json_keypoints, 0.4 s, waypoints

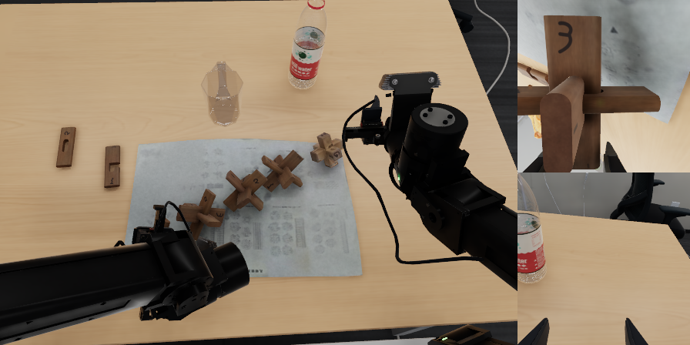R 393 -252 186, 94 -10 -32, -5 -99 14, 45. L 203 167 73, 58 44 -69, -81 21 -55, 28. Camera -1 4 704, 46 -5 -88, -5 -100 3
{"right": {"points": [280.3, -239.9, 223.9, 395.2, -219.4, 181.2, 391.7, -283.9, 190.4]}, "left": {"points": [133.1, 114.5, 155.2, 183.2, 172.3, 59.6, 222.0, 162.4, 86.0]}}

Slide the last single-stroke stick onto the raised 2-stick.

{"right": {"points": [183.9, -334.7, 231.3, 284.3, -331.2, 158.0, 268.5, -394.9, 162.8]}, "left": {"points": [133.2, 114.3, 153.9, 196.4, 171.2, 68.7, 212.3, 166.8, 79.9]}}
